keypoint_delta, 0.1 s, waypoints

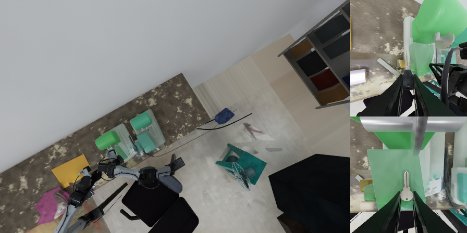R -462 1290 -156, -17 93 31, 86 -1 51, 26. L -582 1233 -240, 10 81 58, 78 -43 46, 23. Camera 1419, 0 99 14, 100 0 0

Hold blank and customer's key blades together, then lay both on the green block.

R501506500524500513480500487 L500500500482510490518490511
